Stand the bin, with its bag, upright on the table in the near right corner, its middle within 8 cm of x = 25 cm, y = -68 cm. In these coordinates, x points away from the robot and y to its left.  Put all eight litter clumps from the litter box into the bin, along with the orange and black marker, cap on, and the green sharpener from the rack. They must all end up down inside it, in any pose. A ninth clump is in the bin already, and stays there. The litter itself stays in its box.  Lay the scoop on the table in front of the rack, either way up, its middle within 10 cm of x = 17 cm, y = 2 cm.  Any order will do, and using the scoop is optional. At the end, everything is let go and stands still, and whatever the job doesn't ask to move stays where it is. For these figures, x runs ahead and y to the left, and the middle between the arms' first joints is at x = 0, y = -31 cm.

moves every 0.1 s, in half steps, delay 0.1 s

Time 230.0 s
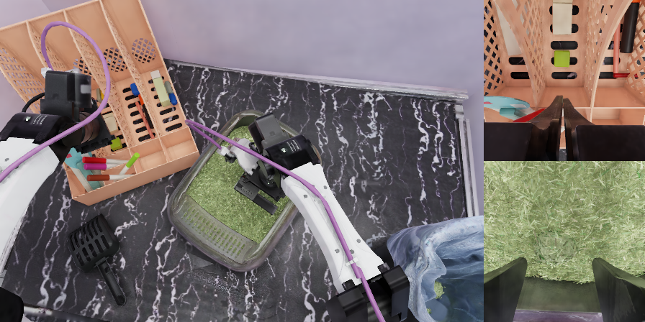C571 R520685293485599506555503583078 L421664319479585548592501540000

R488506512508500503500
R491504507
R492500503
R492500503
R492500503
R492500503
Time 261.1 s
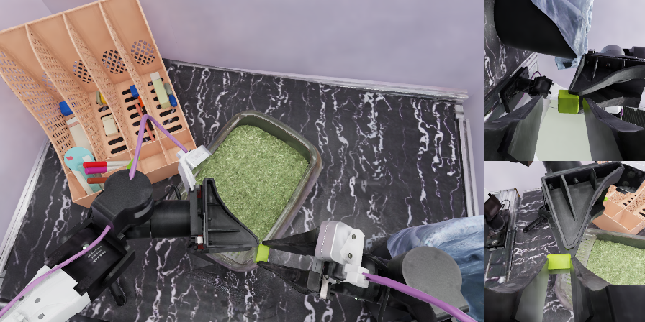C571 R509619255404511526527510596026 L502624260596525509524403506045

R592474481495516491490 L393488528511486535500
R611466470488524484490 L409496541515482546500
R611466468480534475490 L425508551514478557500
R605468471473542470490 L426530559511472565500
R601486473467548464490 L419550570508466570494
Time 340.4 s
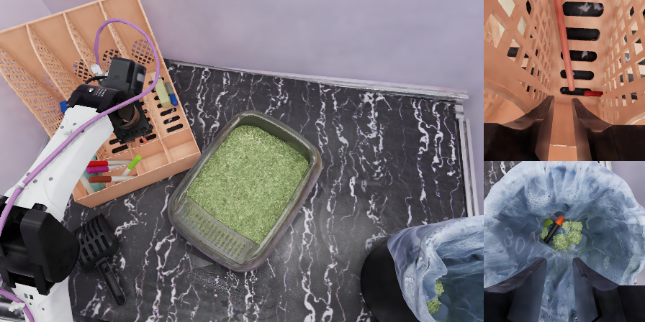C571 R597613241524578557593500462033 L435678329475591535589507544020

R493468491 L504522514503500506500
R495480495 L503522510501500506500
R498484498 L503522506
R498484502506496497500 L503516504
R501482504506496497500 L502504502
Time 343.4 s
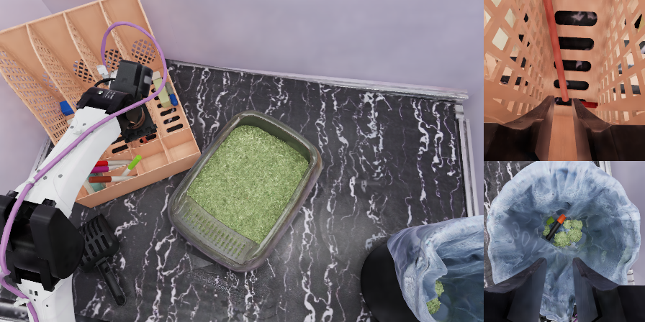C571 R596609240523578559593500464033 L435682331473589536589509545020

L504534497
L504534497
L504534499
L504532499
L504530499
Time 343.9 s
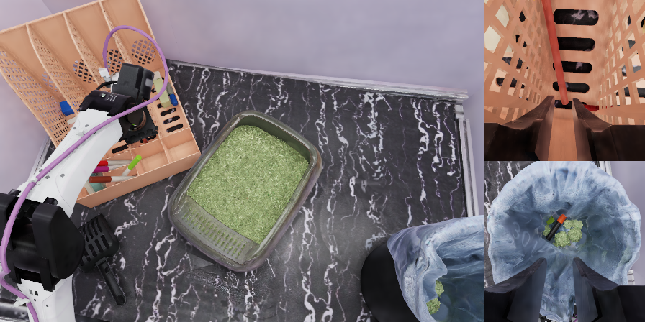C571 R596609240523578559593501463033 L436684331473589537589508545020

L504530497
L502528498
L503528495
L503528495
L501526496
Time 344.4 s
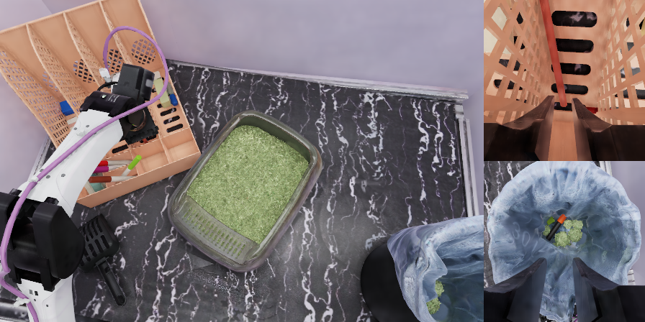C571 R596609240523578559593501463033 L436685331473589537589508545020

L502518498
L500508500
hold
L500496502
L500496502
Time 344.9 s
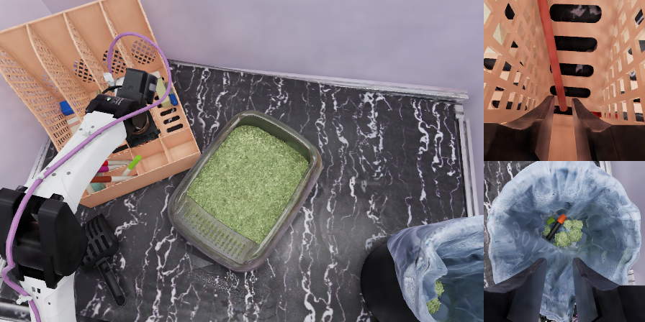C571 R596609240523578559593501463033 L436688330473590535589510545020

L500496502
L500496502
L500496502
L500496502
L500496502
L500496502
L500496502
L500496502502500500486
L500496502502500500486
L500496500500500500491
L500496498
L500496498
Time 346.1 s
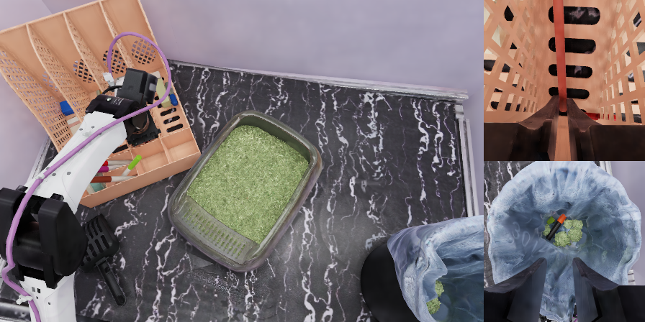C571 R596609240523578559593501463033 L436688331473589536589509545008

L500496498
L500496498
hold
hold
hold
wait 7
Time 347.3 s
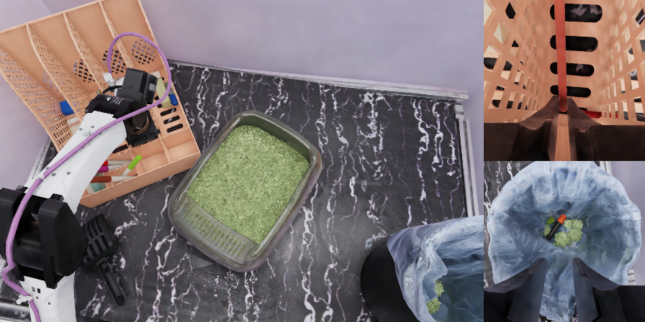C571 R596609240523578559593501463033 L436688330473590535589510545008

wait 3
L503498504504502497500
L507498503503504495500
L509498505505504491500
L513498504506506489500
L515498506506508487500
L517494506508510485500
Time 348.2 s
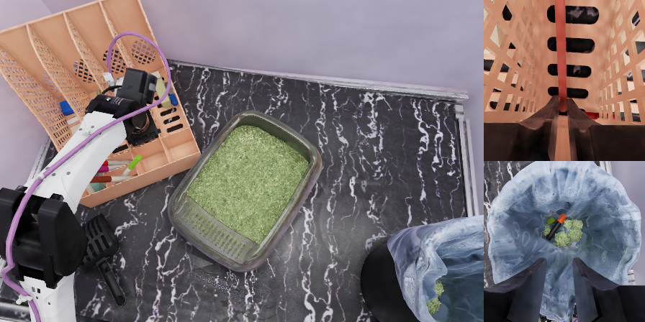C571 R596609240523578559593501463033 L437688331475590536589507544008

L517494506508510485500
L521494507508510485500
L519496507508510485500
L519498507506510485500
L515498504506508489500
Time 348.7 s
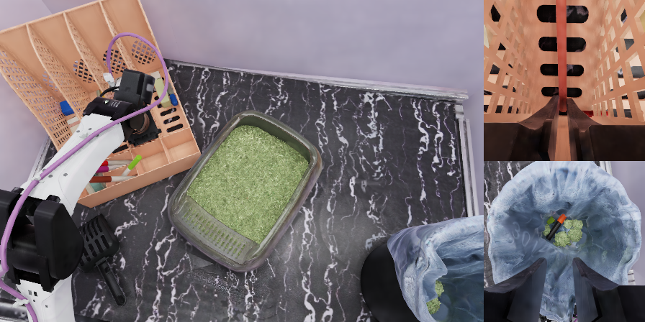C571 R596609240523578559593501463033 L438688331480590539591502543008

L513498504505508491500
L510498503505508491500
L508498503503506492500
L510498503503506493500
L510498503503506493500
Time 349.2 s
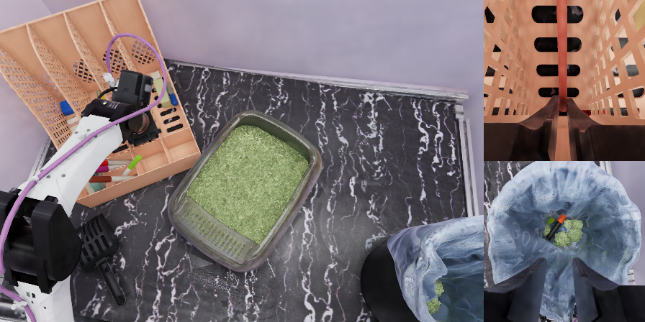C571 R596609240523578559593501463033 L439688332483590540591499541008

L506498501503504495500
L504498501
hold
hold
hold
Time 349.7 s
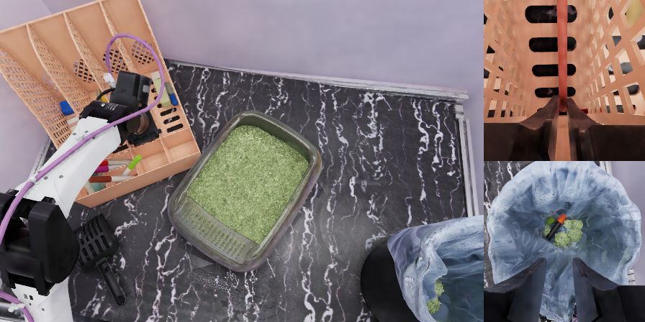C571 R596609240523578559593501463033 L439688332486590542592496539008

L500498500500500502506
L500498500500500502506
L500498500500500502505
hold
hold
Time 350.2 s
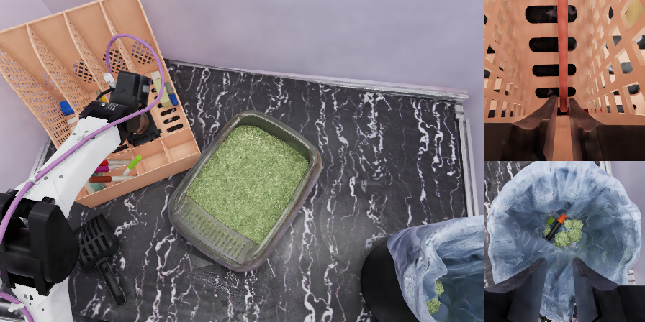C571 R596609240523578559593501463033 L439688332486590542592496539012

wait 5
L502490500
L502480498
L502468498
L502456498
L502434498
L502416500
L501396496505500503500
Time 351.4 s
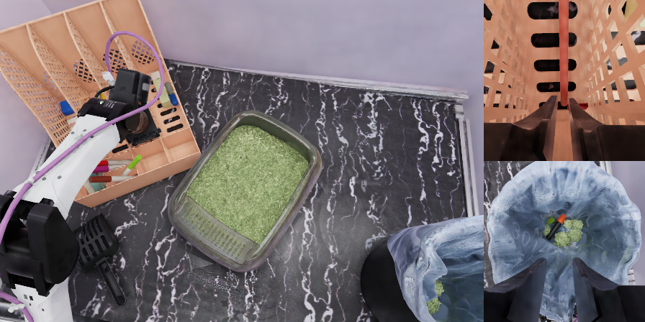C571 R596609240523578559593501463033 L440684331485590541592497540012

L499388492505500505500
L498382484505498509500
L495382480506498511500
L491398477504496514500
L476416475500492514500
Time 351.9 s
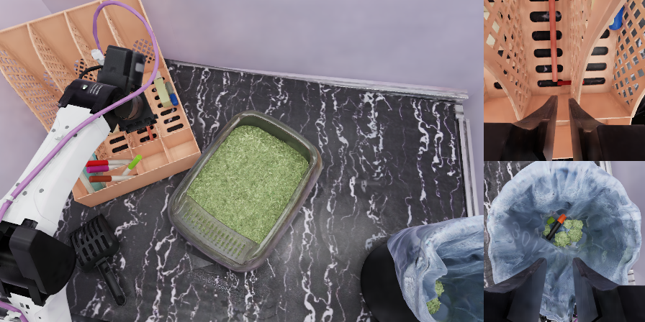C571 R596609240523578559593501463033 L444663332486587547593495537012

L469452478496490513500
L467478481494490511500
L467496485493492509500
L472500488495492509500
L473498492497492507500
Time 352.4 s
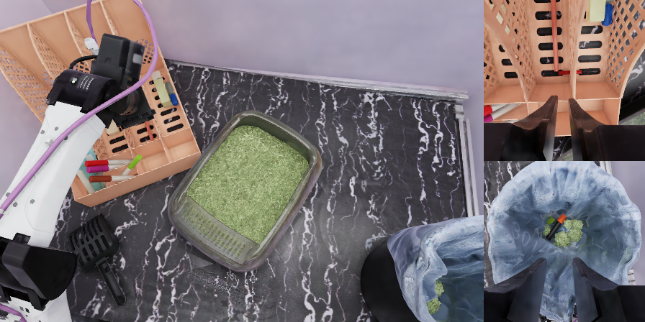C571 R596609240523578559593501463033 L444657330483587547593498537012

L475498494497492507500
L477498495497492507500
L481496497499494504500
L486496502
L490500503
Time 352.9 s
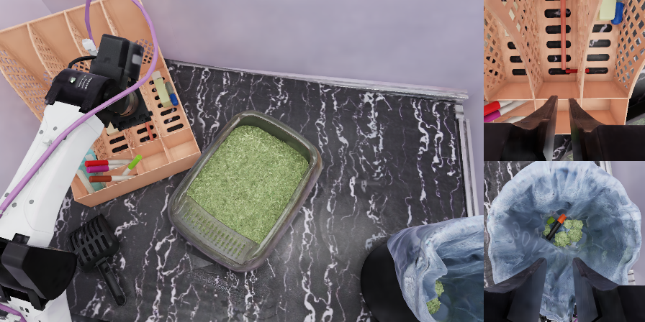C571 R596609240523578559593501463033 L441656328479587545592502539012

L497498505
hold
L505500503
L504504501
L504506499
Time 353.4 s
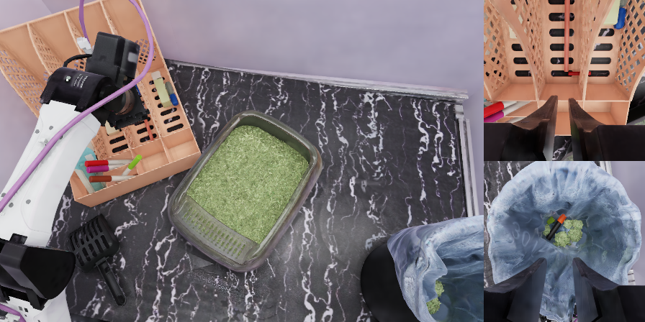C571 R596609240523578559593501463033 L440656329479586546591501541012

L504506499
L504506499
L504506499
L502506500
L502506500
L502506500500500500532
L502506500500500500532
L502506500500500500524
L502504500
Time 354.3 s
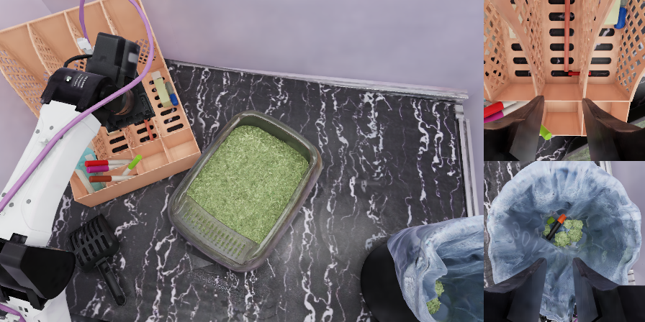C571 R596609240523578559593501463033 L440656329478587545591502541044

hold
hold
hold
hold
hold
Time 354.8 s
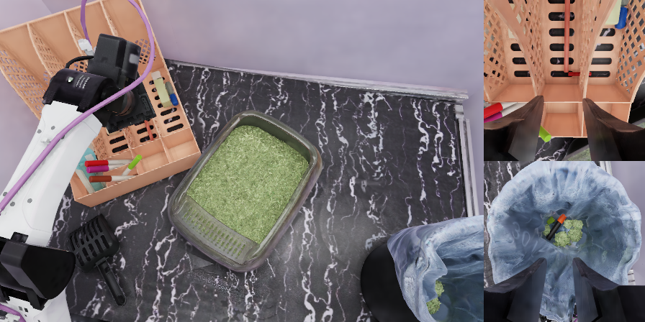C571 R596609240523578559593501463033 L440657329478587545591501541044

hold
L500496500
hold
L500496500
hold
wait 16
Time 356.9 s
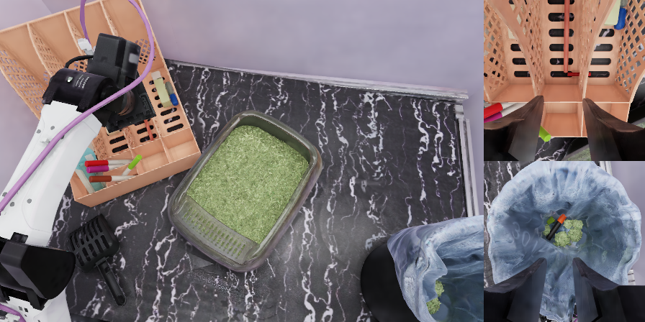C571 R596609240523578559593501463033 L440656329479586546591501541044

done
